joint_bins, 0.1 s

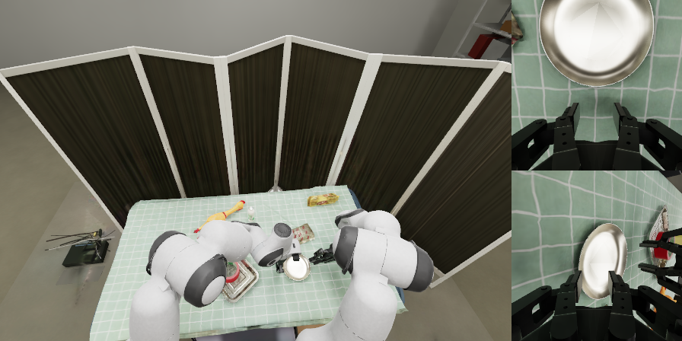R joints -20 22 -7 -134 47 115 67, 402 -314 59, -6 74 -67, -3 67 74, 32. L joints -21 26 -22 -127 18 150 -16, 393 -136 51, 0 -1 -100, -100 -6 0, 40. Camera -58 -17 1161, 70 -2 -71, -4 -100 0

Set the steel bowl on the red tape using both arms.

128 128 128 128 128 128 128 96 128 128 128 128 128 128 128 121
